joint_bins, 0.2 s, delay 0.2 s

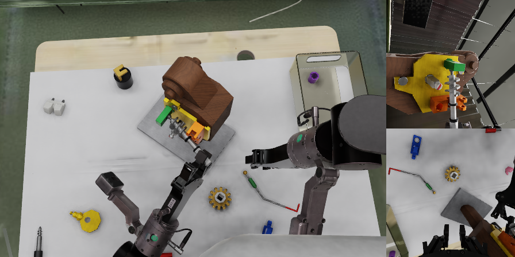R joints 76 53 -100 -123 -26 -11 57, 294 -68 215, 9 32 -94, 3 95 32, 17. L joints 13 25 46 -79 -108 2 -67, 304 42 230, 71 -51 49, -30 40 86, 13. Camera 112 64 964, 32 -1 -95, -3 -100 0

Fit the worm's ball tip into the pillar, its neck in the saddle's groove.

128 128 128 128 128 128 128 65 128 128 127 128 128 129 129 0
